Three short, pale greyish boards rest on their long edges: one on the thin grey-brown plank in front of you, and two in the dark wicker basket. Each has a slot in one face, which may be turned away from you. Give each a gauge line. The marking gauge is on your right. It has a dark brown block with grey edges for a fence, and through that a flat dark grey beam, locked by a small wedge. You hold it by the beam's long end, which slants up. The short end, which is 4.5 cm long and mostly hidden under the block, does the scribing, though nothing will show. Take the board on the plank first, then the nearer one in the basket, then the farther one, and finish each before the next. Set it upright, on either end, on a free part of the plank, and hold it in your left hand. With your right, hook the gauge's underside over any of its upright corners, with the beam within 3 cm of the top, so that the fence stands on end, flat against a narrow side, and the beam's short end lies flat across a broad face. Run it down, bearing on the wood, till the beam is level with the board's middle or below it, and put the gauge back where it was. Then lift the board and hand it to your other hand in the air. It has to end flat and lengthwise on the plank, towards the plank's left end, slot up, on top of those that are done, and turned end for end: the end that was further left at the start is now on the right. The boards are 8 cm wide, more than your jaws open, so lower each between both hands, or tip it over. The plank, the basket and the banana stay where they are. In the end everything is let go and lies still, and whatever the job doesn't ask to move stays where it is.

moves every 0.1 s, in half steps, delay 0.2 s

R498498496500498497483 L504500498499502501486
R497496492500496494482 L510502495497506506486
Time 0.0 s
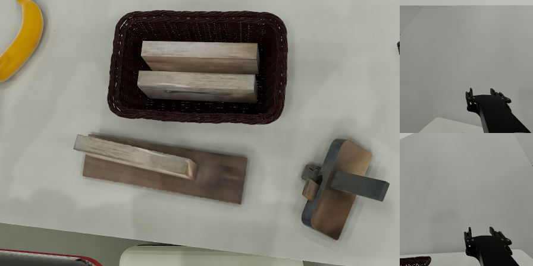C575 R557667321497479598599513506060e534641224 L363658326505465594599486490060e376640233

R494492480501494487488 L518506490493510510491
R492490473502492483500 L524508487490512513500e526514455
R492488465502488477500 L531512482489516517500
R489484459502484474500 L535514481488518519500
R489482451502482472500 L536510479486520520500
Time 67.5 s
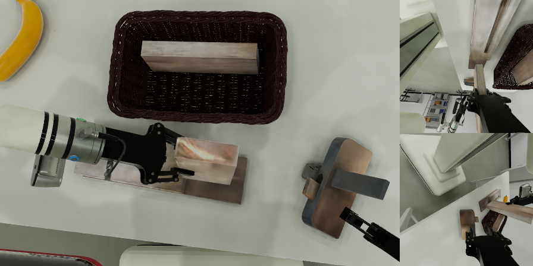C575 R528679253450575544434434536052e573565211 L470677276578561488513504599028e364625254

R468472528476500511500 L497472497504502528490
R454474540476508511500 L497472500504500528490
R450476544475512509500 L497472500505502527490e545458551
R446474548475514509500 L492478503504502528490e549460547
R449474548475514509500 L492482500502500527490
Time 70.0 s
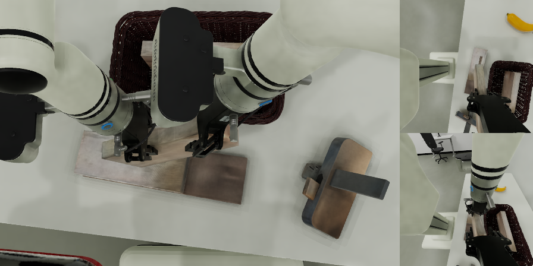C575 R475650283449586494500507600052e548550257 L458665282506600493498507600028e401590282

R490512499
R493514499
R493514496e510530510
R491514495e513534510
R496512493
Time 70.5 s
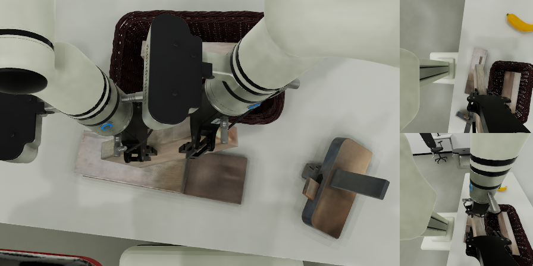C575 R472653284450586494501507600052e548554260 L457665282506600493498507600028e401590282

R497506494
hold
hold
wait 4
R500500500499500499460
R500500500499500499460
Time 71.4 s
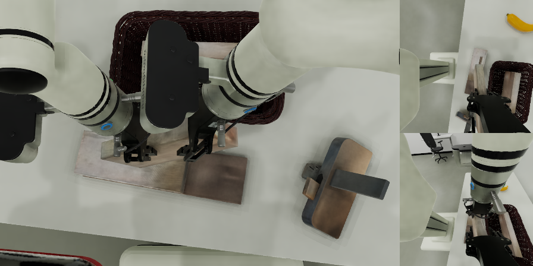C575 R471655283450586493500507600052e550557261 L457665282506600493498507600028e401590282

R500500500500500500460
R501500499500500500473
R501500499500500500473
R501500499500500500473
hold
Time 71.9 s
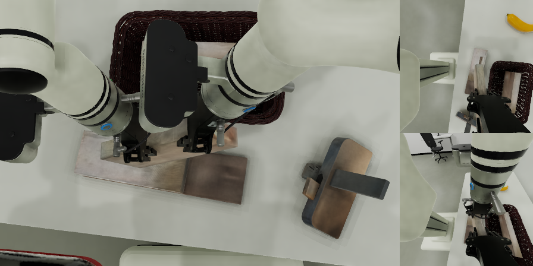C575 R471654283450586493499507600028e549557261 L457665282506600493499507600028e401590282

hold
hold
hold
L500500500500500500532
L500500500500500500532
L500500500500500500528
L500500500500500500510
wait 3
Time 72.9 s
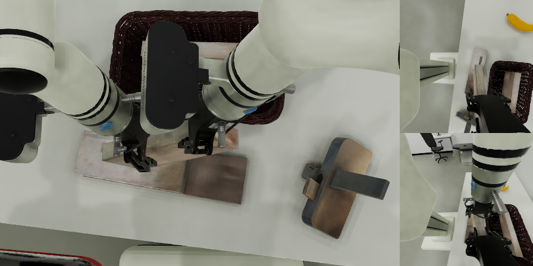C575 R472655283450586493499508600028e550557261 L457665282506600493499507600059e401590282

hold
L494488500
L492476500
R499502501503500503490 L487464505503506500500
R497506500507500504490e522522491 L486458506503510500500
R498510496510498507490e529528486 L486462512504518501500
R498512493513496510490 L489472514507526501500
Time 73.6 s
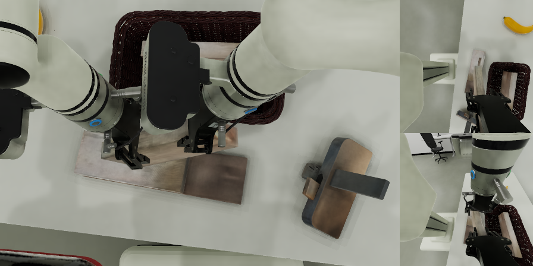C575 R471655283449586495499506600028e550558260 L456660283506600494501506600059e400587283

R498514493514496508490 L496488516510532501500
R497514494516496509490 L500500514510536501500
R497516494517496511490e528524479 L502508516511536503500
R498518493517498511490 L503510517511536503500
R494516492519496512490 L505510515510538504500
